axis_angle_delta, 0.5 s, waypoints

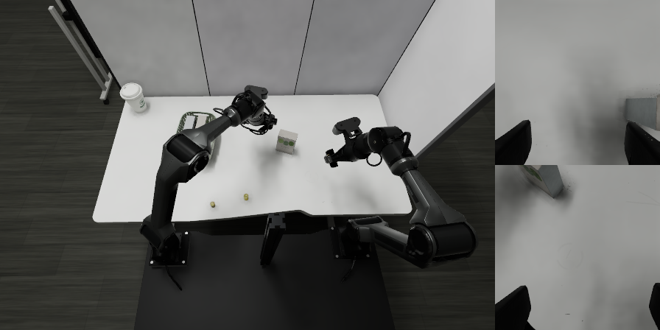R 231 -262 207, 40 13 -91, 32 -95 0, 88. L 409 -7 160, 40 -14 -91, -30 -95 1, 70. Camera -197 49 934, 48 -1 -88, -3 -100 -1

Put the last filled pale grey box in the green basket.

right rotation: -0.93 0.09 0.35 0.1; gripper: 8.9
left position: -1.3 -6.8 -0.9; rotation: -0.08 -0.56 -0.83 2.1; gripper: 8.2
